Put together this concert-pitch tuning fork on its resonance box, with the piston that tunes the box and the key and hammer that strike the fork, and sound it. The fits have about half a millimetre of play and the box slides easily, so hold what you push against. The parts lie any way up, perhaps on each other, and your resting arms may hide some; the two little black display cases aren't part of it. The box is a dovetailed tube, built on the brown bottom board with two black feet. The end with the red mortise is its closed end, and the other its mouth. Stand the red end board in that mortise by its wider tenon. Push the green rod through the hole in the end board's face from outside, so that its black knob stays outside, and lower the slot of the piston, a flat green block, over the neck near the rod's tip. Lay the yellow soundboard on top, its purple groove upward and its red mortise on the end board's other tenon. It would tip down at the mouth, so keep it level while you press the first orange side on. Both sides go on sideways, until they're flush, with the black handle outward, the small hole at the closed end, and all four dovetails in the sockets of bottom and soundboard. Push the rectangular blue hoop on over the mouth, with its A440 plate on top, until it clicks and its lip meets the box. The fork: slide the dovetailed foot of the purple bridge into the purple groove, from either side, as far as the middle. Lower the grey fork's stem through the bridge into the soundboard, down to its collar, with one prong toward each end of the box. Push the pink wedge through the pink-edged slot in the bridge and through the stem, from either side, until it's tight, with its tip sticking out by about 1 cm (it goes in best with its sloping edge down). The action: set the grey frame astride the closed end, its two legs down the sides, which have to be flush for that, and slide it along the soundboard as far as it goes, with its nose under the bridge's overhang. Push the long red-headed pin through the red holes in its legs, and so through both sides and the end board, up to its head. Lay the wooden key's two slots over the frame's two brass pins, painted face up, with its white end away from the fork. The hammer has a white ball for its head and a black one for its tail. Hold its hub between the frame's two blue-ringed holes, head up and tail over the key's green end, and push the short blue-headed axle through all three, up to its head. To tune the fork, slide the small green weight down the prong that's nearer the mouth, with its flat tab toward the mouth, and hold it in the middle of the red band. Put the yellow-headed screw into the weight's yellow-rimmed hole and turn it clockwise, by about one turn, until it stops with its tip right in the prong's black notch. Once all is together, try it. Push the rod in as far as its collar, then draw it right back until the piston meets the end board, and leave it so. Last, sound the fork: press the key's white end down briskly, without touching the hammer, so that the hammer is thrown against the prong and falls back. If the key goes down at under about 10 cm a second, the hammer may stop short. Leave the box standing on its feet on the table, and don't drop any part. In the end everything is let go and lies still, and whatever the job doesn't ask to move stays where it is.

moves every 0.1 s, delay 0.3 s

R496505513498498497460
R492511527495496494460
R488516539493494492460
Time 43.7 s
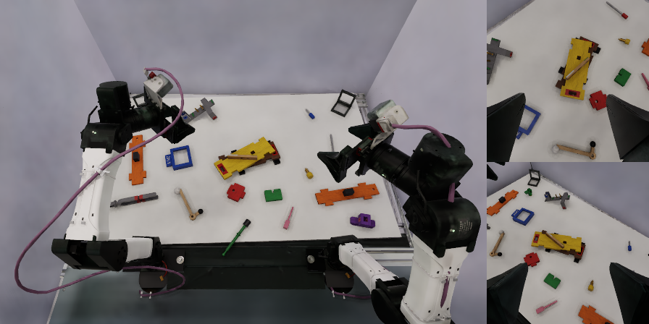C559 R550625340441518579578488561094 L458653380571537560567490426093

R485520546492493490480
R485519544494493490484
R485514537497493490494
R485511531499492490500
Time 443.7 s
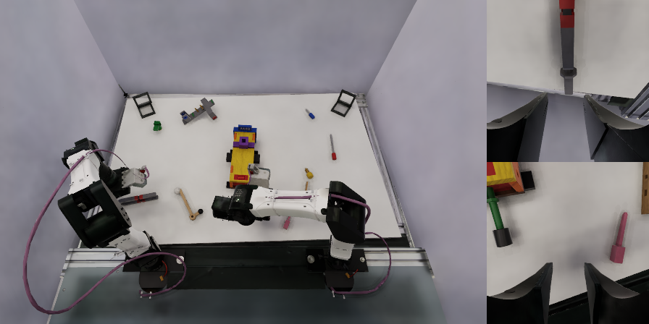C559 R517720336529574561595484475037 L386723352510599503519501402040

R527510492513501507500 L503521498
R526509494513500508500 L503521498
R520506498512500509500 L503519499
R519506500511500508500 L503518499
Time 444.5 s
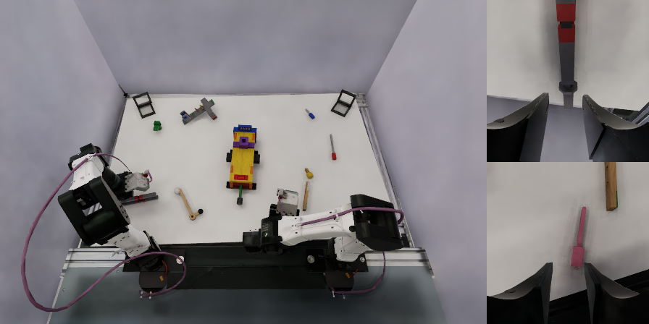C559 R534727328525563574596492474037 L386730352510599503519501402040

R501499503504500504500 L505517497
R499498503503500504500 L505517497
R500499503503500503500 L505517497
R500499503503500503500 L505517497
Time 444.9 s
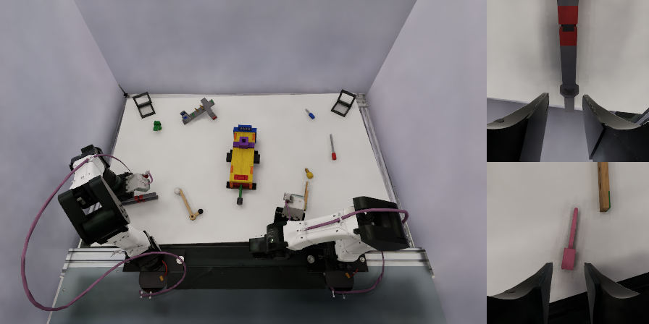C559 R537728328523561576597495474037 L386732352509600504519502402040

R500499503503499502500 L505516497
R500499502 L506514497
L505511497
L505510497
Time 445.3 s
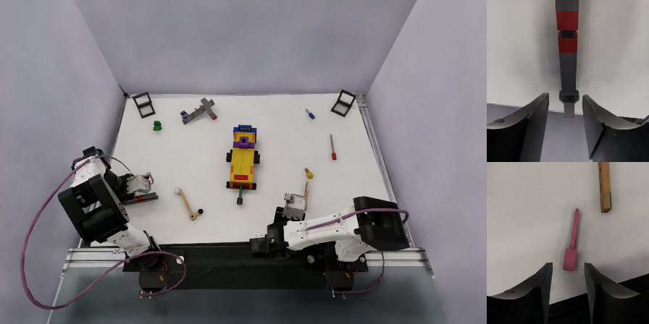C559 R537728328523560577596496474037 L386734352509599503519502402040

L505509496
L506509496
L505508496
L503504498
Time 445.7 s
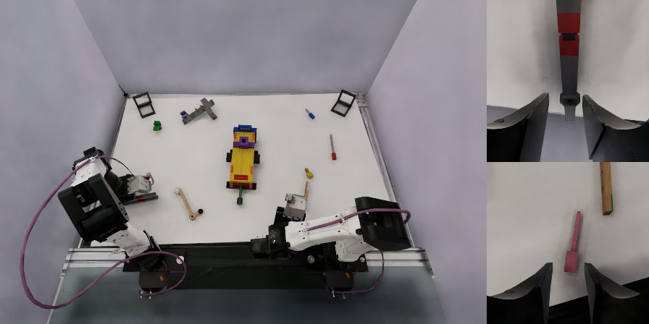C559 R536727329521559578597498475037 L386735353509600504519502402040

hold
hold
hold
hold
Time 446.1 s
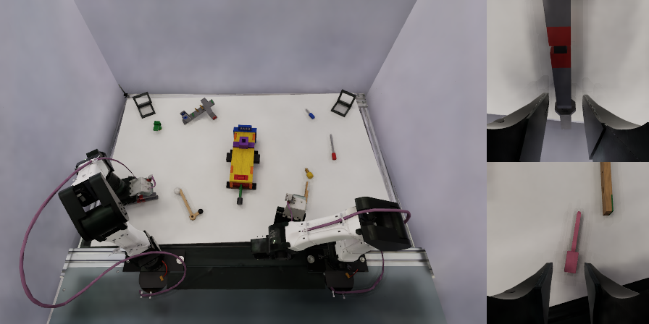C559 R536727329521559578597498475037 L387737352510599502519500402040

R501507500
R501515499
R501520499499500501500
R499520499
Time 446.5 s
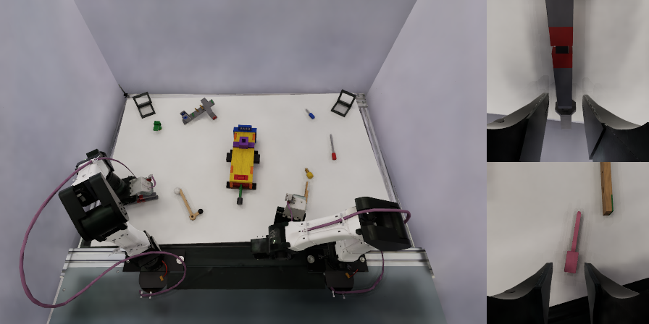C559 R536728329521559578597498475037 L387737352510599503520501402040

R497518500
R495512500
R496511500
R497511500
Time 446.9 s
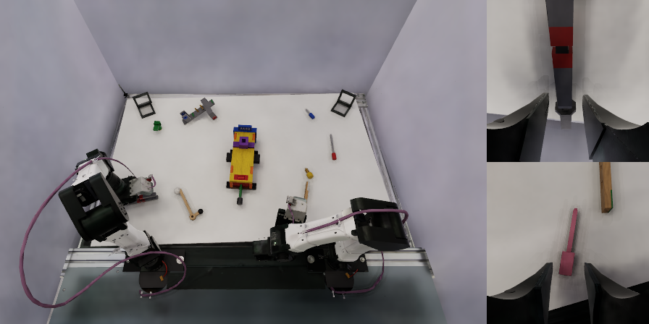C559 R538732329521559578597498475037 L387737352510599503520501402040

R499511500
R500512500
R500511500
R500511500
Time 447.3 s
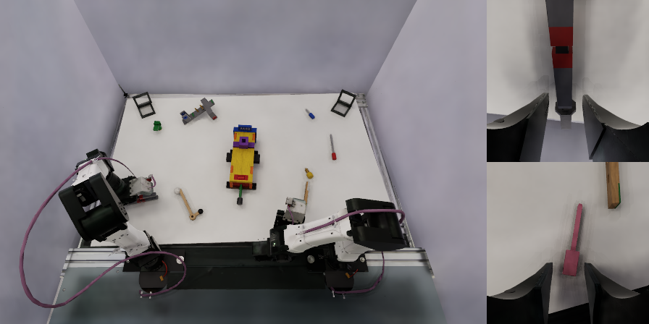C559 R537735329520559578597500475037 L387737352510599503520501402040

R500508500
R500505500
R500503499
R501503500
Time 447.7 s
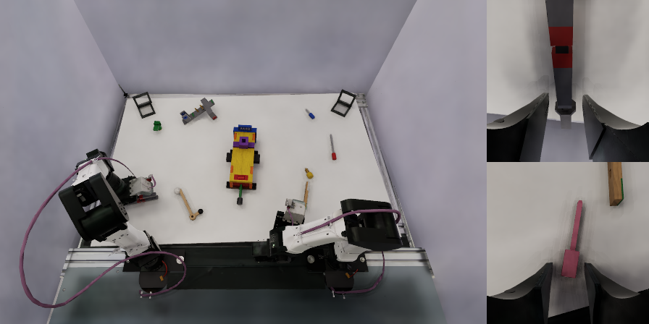C559 R537737329520559578597500475037 L387737352510599502520500402040

R501503500
R501503500
R501502499
hold
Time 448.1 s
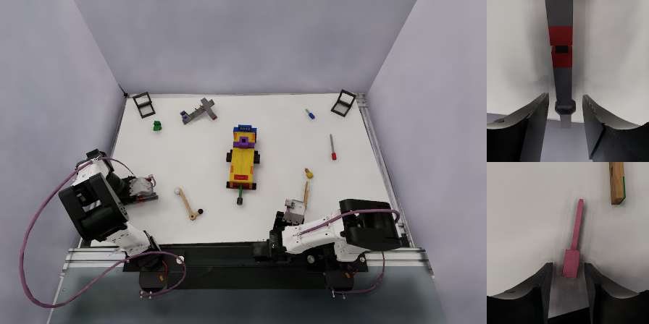C559 R536738329520559578597500475037 L387737352510600502520500402040

hold
hold
R501501499499500499463 L500500500500500500460
R500501499499500499463 L500500500500500500460
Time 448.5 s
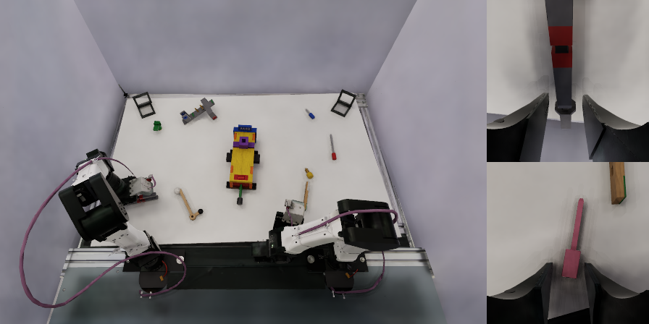C559 R537738329520559578597500475037 L387737352510600502520500402040

R500500499500500500476 L500500500500500500472
R500500499500500500484 L500500500500500500486
R500500499500500500484 L500500500500500500486
R500500500500501500484 L500500500500500500486
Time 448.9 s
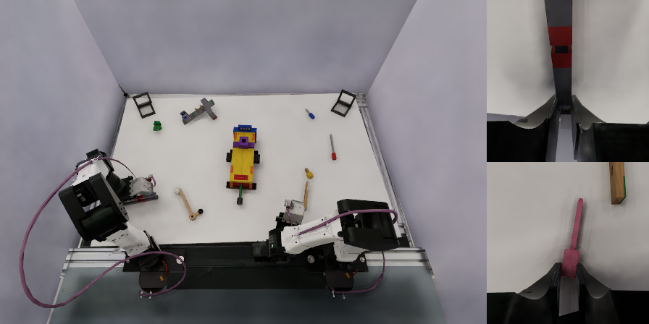C559 R537738329520559578597499475018 L387737352510600502520500402014

R500491500 L500491500
R500483500 L500483500
R500474499 L500474500
R498467499 L498466503
R499473500 L495469507504500502490
R502482500 L496477507504500502490
R503491500 L497487505
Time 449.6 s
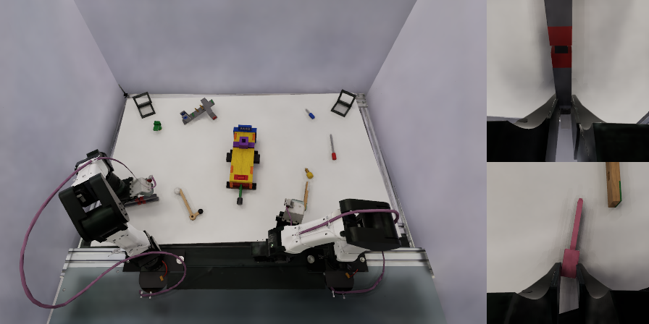C559 R537735329521559578597498475018 L388735349512599499520497402014

R502493500 L497490506
R500494499 L495490507503500502490
R499494499 L495491508503500502490
R498495500 L495491508503500502490
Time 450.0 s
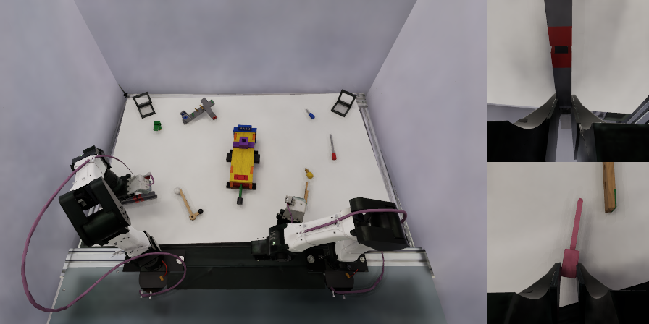C559 R537731329521559578597498475018 L388731349511599500520497402014

R497495500 L496493506503500502490
R498498500 L498496504
hold
hold
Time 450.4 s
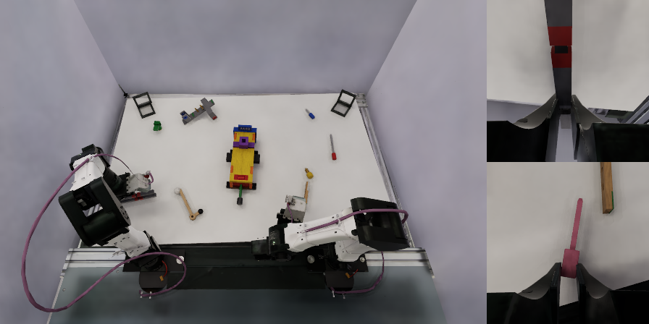C559 R537730329521559578597498475017 L387729351510599501520499402014

hold
hold
R500487507500497500490 L511496506504497497490
R500474514500494501490 L523492512507494494490
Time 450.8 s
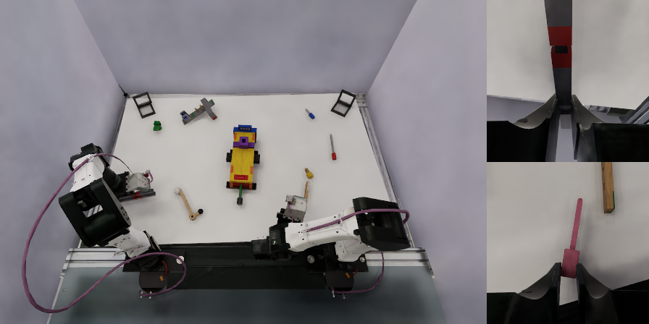C559 R537730329521559578597499475017 L387729351510600502520501402014

R500464519501492501490 L531489516510491491490
R500457521502486500490 L539488520513489488490
R501456520503481497490 L543488521515487486490
R501463517504480495490 L539491519513487486490
R499461519505479497490 L542492519513487485490
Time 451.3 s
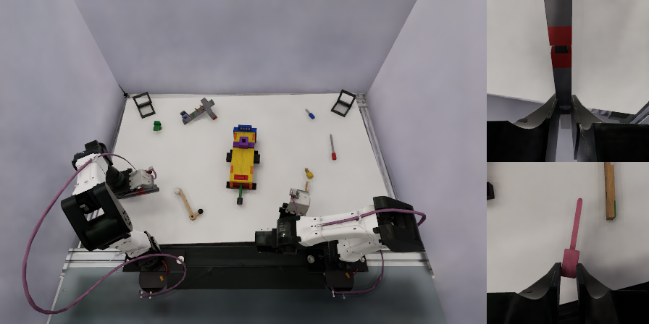C559 R536721332514562577597506478017 L393725355512599510523507403014

R497461519506478497490 L543495519513486484490
R495465518505480498490 L540498517511488485490
R492463517505478500490 L542496520513488484490
R490464518504476500490 L543493523514487484490
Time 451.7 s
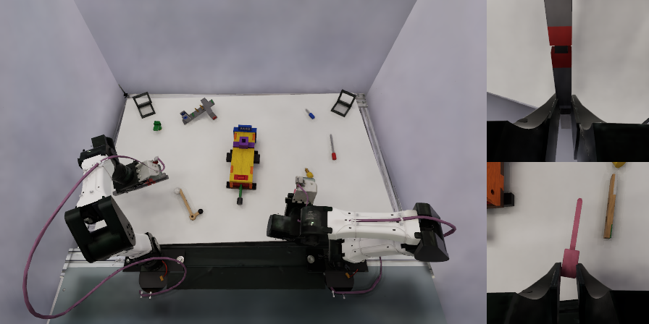C559 R539712335503561579600505492017 L402720359518596522531516406014

R489468517504478501490 L539495522513488485490
R486466518505476502490 L542492524514488484490
R482465518506474503490 L542491526515487483490
R481467517507476503490 L538493526514488484490
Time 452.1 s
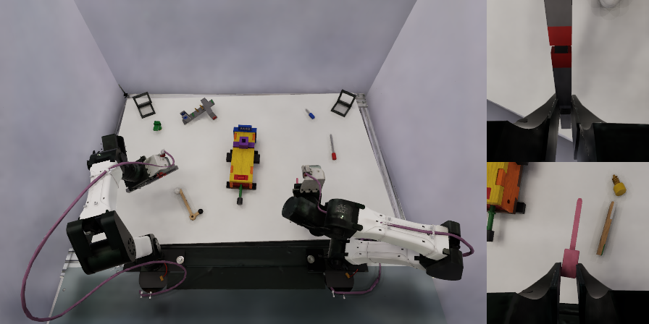C559 R542702340491559580600505507017 L414717363525591534542522412014

R479465519509474505490 L540490528515488484490
R477464520510473505490 L540488530516487483490
R478465521510475506490 L537488529515488484490
R477463523511473507490 L537486531517487485490
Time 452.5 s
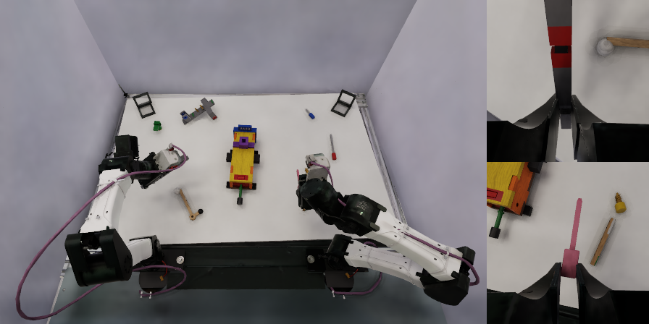C559 R544696343479559578597505523017 L425714367530583546552526418014

R475464524513471507490 L536483533518486485490
R476467524513473507490 L531484533517486487490
R474469525514472507490 L533481534518485486490
R474469527514470507490 L533478536520484486490
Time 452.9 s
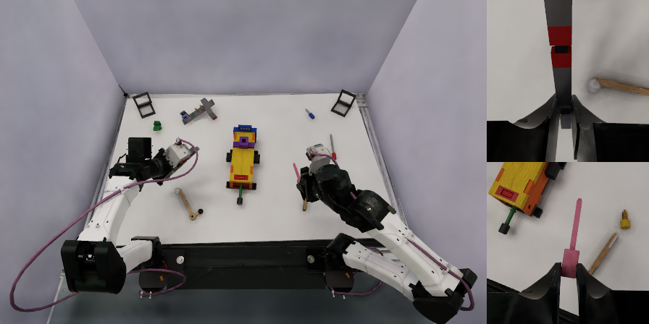C559 R543691348466558574592506538017 L437711371537574556561527425014

R477469527515473507490 L529480534519485487490
R478471530516472508490 L531477535520485486490
R477473531517471508490 L532474537521484484490
R480474530517474508490 L528476535520484485490
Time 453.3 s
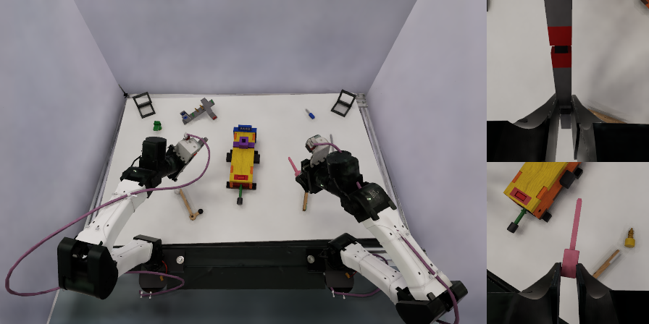C559 R542689353452557567584509553017 L448708375538565566570527434014

R480478533518473507490 L532477534520485484490
R480480533519472507490 L533474535521484483490
R483481531519474507490 L528474533520485484490
R483484534519474507490 L531472533521484483490
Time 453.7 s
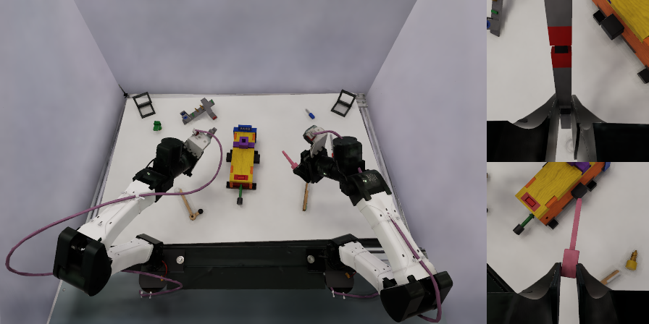C559 R540689359438554557573512567017 L459704380537553576578527443014

R484487535519473507490 L532468533522484482490
R485488533518475507490 L528467532521484483490
R486494535518475507490 L531463532522484481490
R485498535519474508490 L533455533524484479490
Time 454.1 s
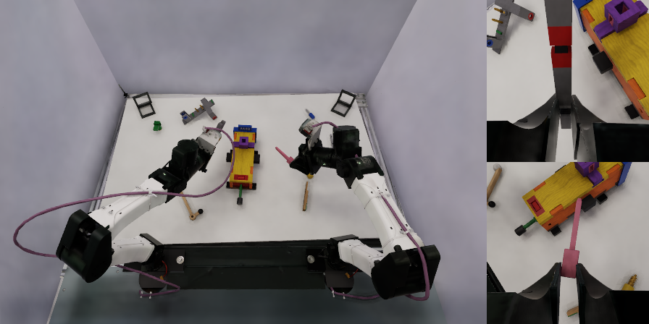C559 R537691367425550544557513581017 L470702386533540586585526455014

R486497533518476508490 L531450533525484479490
R486503536518476508490 L534448532525484478490
R487506536518476508490 L534450530525484477490
R488505533517477508490 L529453527523485477490
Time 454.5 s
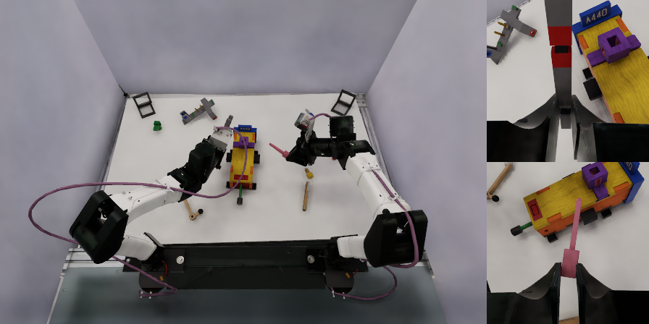C559 R535695375418546533543513590017 L479702390528531591590524464014

R488512531514478509490 L526458523522486478490
R488516528513478509490 L520461520520487479490
R488516527512478510490 L518461518519487480490
R489517526511479510490 L514467516517489482490
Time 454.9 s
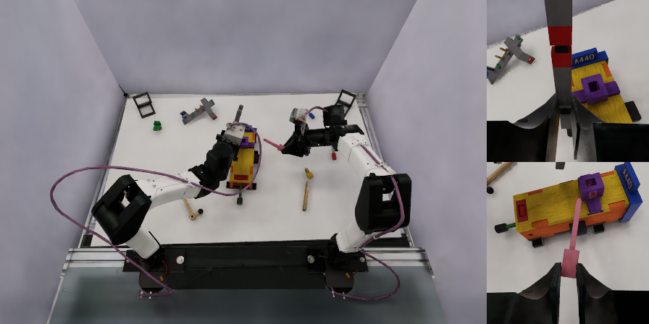C559 R532701386411542518524507597017 L492696396522514597595518476014

R490514520510481510490 L511472512514491484490
R491509516509484510490 L507477510513493486490
R492506511508487510490 L505480509511494487490
R492503509507489510490 L504482507510495488490
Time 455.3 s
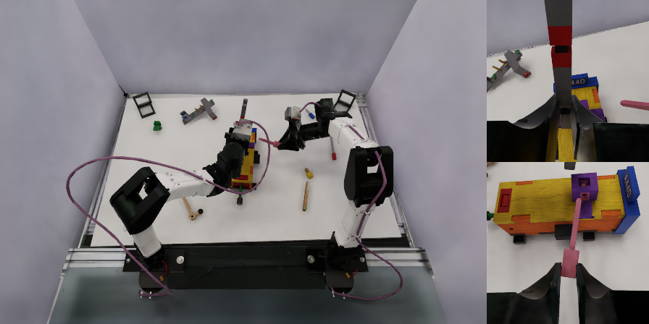C559 R530710396408539504506502600017 L498692400514503599598511485014

R493501507505491510490 L504482506509496490490
R494498504504494509490 L503485505509497491490
R494495501503496509490 L502488505508497491490
R495493500503498508490 L500493504508497492490
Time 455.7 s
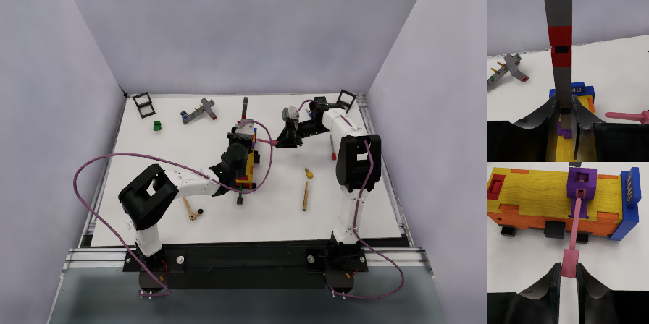C559 R529714399408538497496499600017 L499692401511499599599508489014

R495492501503498508490 L500495503507498493490
R495492503503499508490 L500496503507498493490
R495492503503499508490 L499495502506499494490
R495493504503499508490 L499495501506499494490
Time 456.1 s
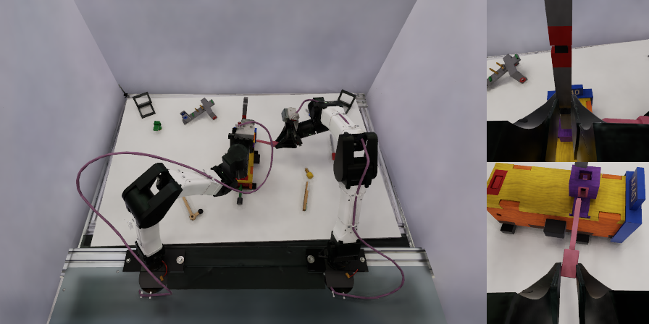C559 R529715399408538493492498600017 L500692402510497599599506490014

R496495504502500506490 L498494501505499495490
R498497503501500504490 L498495501505499495490
R500499502 L498496501505499495490
R501500502 L498496501505499495490
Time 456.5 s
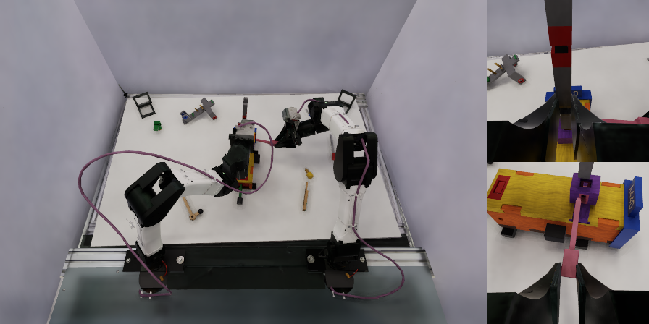C559 R528713399406534493491496600017 L500692402509496599599505491014

R501501502 L498496501505499496490
R501501502 L498496500504499497490
L498495499503499497490
L499495499502499497490
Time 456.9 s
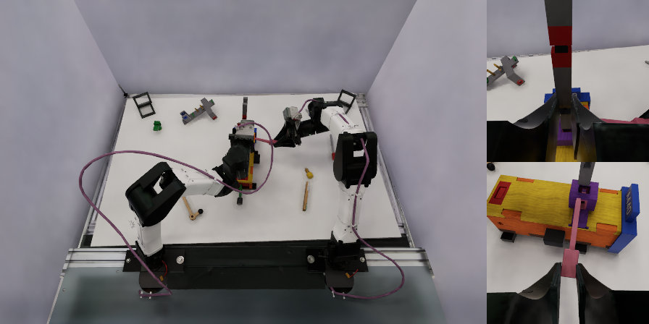C559 R527712399405531493491496600017 L501692402509494599600503491014

L499496500
L500498500
hold
hold
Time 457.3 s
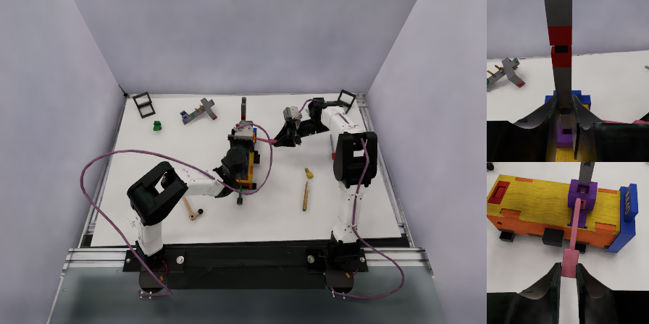C559 R528712400405531493491495599017 L500691402508491599600501492014

hold
L501503499
L501506499500501501490
L501508499
L501510499
L501510499
L501509499
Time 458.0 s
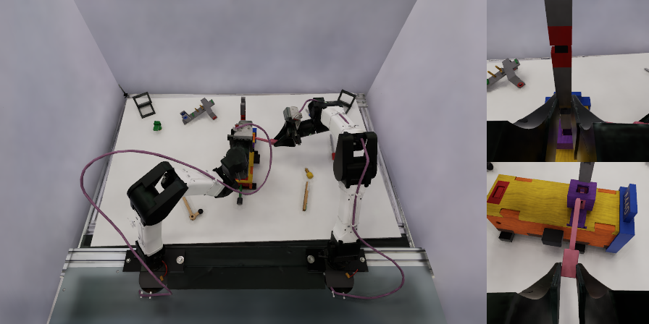C559 R528712400405531493491495599017 L500692402507491599600500493014

L501508500
L501507500
L501507500
L501508500
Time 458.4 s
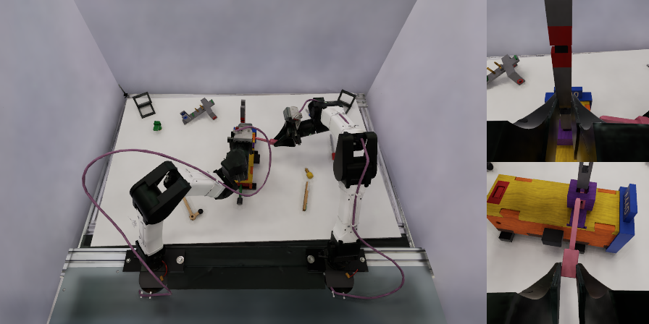C559 R528712400405531493491495599017 L499695402508491599600501492014

L501507500
L501506500
L500503500
L500501499
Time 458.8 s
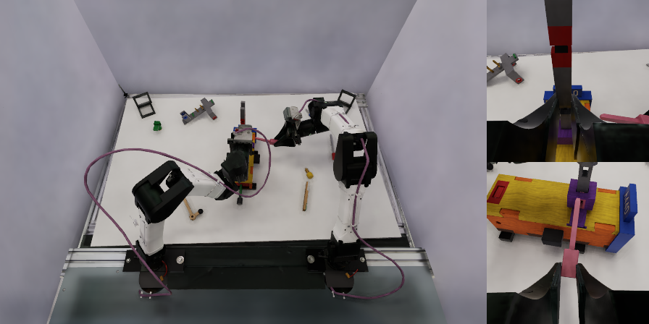C559 R528712400405531493491495599017 L500696402508491599600500492014

L500501500
L501506500
L501511500
L501515500
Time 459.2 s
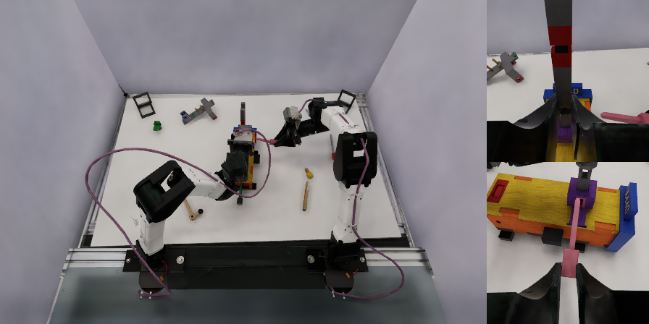C559 R528713400405531493491495599017 L500697402508491599600500492014

L500517500
L501514500
L501511500
L500509500
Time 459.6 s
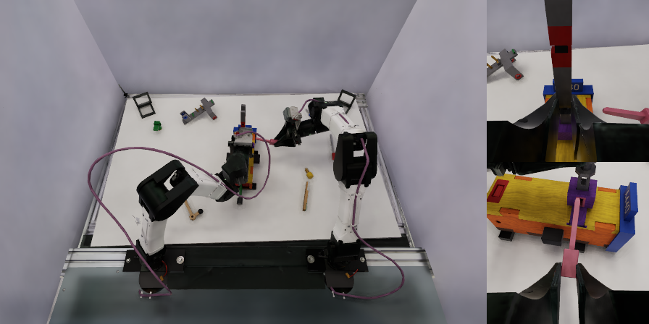C559 R528713400405531493491495599017 L500700402508491599600501493014

L500508500
L500508500
L501509500
L501509500
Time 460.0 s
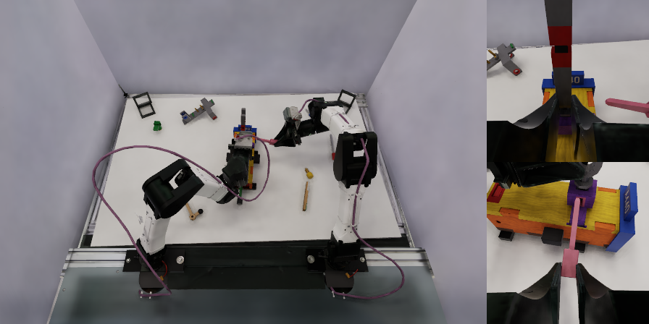C559 R528713400405531493491495599017 L499704402508491599600501493014

L501508500
L501509500
L501509500
L501509500
